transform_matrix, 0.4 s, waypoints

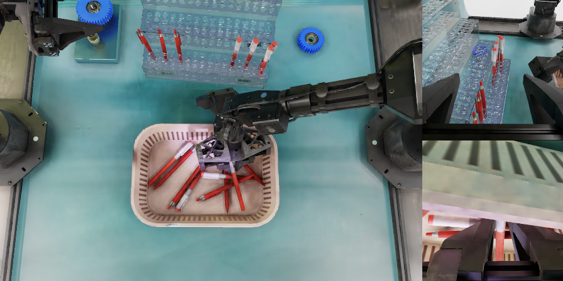R -57 -59 29, -34 -6 -94, 23 -97 -2, 11. L 179 194 269, 9 -99 -13, -100 -10 1, 62. Camera -161 6 793, 21 -2 -98, 0 -100 2
right matrix: 0.913 0.227 -0.339 -0.057 0.218 -0.974 -0.064 -0.059 -0.345 -0.016 -0.938 0.029; gripper: 0.011
left matrix: 0.023 -0.995 0.094 0.179 -0.123 -0.096 -0.988 0.194 0.992 0.011 -0.125 0.269; gripper: 0.062

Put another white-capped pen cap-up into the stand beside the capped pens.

right matrix: 0.965 0.224 -0.135 -0.031 0.224 -0.974 -0.021 -0.058 -0.137 -0.010 -0.991 0.137; gripper: 0.000
left matrix: 0.024 -0.995 0.093 0.179 -0.123 -0.095 -0.988 0.194 0.992 0.012 -0.125 0.269; gripper: 0.064
